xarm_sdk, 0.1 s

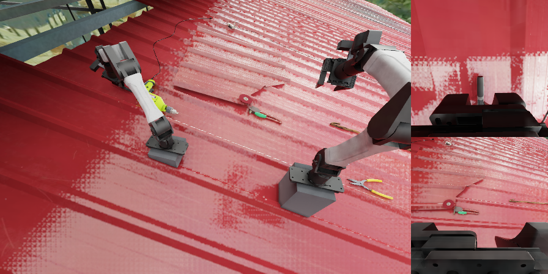R 334 -321 316, 74 3 -67, 2 -100 -2, 74. L 316 769 150, 31 41 -86, 95 -13 27, 12. Camera -421 19 717, 63 18 -75, 27 -96 0
right.set_servo_cartesian([333.7, -320.7, 316.1, -178.2, -47.5, -0.3])
right.set_gripper_position(850)
left.set_servo_cartesian([315.5, 768.7, 150.3, 162.3, -25.5, 89.8])
left.set_gripper_position(138)

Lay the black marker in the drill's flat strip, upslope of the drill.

left.set_servo_cartesian([315.2, 768.7, 151.2, 162.5, -25.3, 89.8])
left.set_gripper_position(0)
